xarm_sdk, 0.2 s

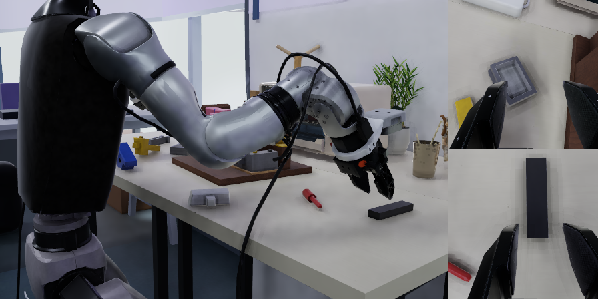R 341 -307 45, 61 0 -79, -1 -100 -1, 37. L 307 302 109, 81 0 -58, 15 -96 22, 47. Camera -232 -733 236, 55 81 -19, 83 -56 0
right.set_servo_cartesian([341.2, -306.9, 45.2, -179.6, -37.4, -0.6])
right.set_gripper_position(382)
left.set_servo_cartesian([306.9, 301.7, 109.2, 159.7, -51.5, 25.2])
left.set_gripper_position(489)

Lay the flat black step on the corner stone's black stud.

right.set_servo_cartesian([349.6, -308.1, 32.2, -179.8, -37.4, -1.2])
right.set_gripper_position(392)
left.set_servo_cartesian([306.8, 301.7, 109.0, 159.7, -51.5, 25.3])
left.set_gripper_position(490)
